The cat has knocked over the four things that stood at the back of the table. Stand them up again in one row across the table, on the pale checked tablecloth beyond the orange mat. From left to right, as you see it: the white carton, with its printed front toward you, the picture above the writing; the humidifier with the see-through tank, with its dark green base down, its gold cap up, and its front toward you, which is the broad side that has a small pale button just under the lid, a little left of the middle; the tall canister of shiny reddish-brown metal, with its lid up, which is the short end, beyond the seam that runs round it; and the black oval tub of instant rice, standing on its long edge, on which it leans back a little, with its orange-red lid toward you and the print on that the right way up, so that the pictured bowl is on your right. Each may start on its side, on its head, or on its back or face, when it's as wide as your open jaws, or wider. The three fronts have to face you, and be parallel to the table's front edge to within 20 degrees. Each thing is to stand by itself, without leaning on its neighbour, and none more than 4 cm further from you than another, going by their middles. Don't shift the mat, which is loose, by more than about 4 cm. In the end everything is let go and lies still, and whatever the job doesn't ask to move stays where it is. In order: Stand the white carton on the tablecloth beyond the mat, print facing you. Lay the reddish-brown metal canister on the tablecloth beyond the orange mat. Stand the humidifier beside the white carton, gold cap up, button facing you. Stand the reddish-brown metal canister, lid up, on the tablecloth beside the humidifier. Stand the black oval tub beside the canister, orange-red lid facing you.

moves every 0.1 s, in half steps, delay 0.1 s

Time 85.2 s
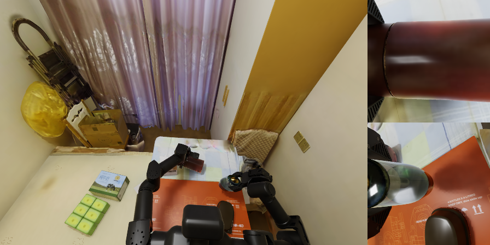C546 R581763360447582523461500408076e634736277 L500799421495597523468520407108e457716340

L502494502
L502492502
L502492504
L502494504
L502494504
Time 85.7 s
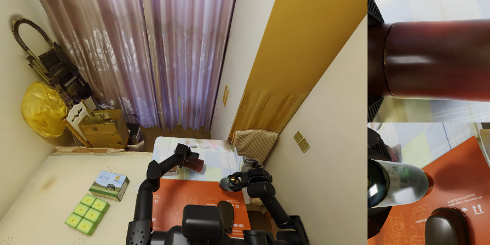C546 R581763360447582523461500408076e634736277 L500799421495597522468520407108e457716340

L502494504
L502494504
L502494502
L504494501
L507488507506504501490
L508482515510508503490
L515472522519516506490
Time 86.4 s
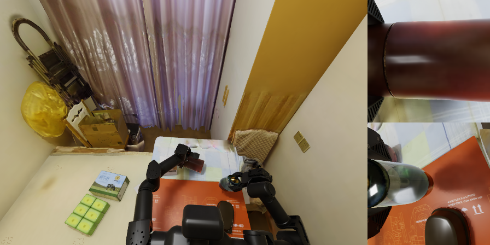C546 R581763360447582523461500408076e634736277 L500799422495597525466522408108e456715340

L518466528523520509490
L521462526526522511490
L523462525525522509490
L523462523525522509490
